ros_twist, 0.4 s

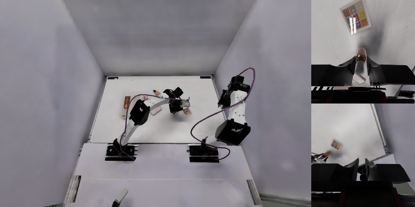R 252 -416 221, 29 -16 -94, -49 -87 0, 22. L 314 -114 51, 0 -43 -90, -100 -1 0, 34. Camera -196 25 966, 54 2 -84, 0 -100 -2

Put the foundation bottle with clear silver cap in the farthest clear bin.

right_twist: {linear: {x: -0.001, y: 0.002, z: 0.002}, angular: {x: 0.00, y: 0.00, z: 0.01}}
right_gripper: {position: 0.022}
left_twist: {linear: {x: -0.018, y: 0.033, z: 0.107}, angular: {x: 0.07, y: 0.06, z: 0.07}}
left_gripper: {position: 0.000}
